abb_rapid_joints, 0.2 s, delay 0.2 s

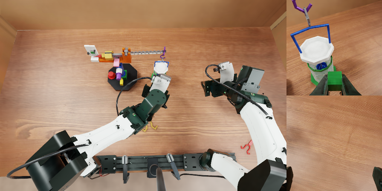R joints -14 76 46 -23 -19 -23, 342 -287 139, 64 16 -75, 24 -97 0, 92. L joints -53 90 44 20 -23 -9, 325 -54 170, 82 -40 -40, -45 -89 -3, 14. Camera 61 25 785, 32 0 -95, -2 -100 -1
T_ROB_R: MoveAbsJ [-14.4,76.3,46.1,-22.6,-19.0,-22.7], vmax, fine, tool0;
T_ROB_R: g_MoveTo 92.4;
T_ROB_L: MoveAbsJ [-52.9,90.2,43.9,20.4,-23.3,-9.3], vmax, fine, tool0;
T_ROB_L: g_MoveTo 14.5;

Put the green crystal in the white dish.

T_ROB_R: g_MoveTo 93.4;
T_ROB_L: MoveAbsJ [-52.5,90.5,44.6,20.6,-25.7,-11.7], vmax, fine, tool0;
T_ROB_L: g_MoveTo 0.0;
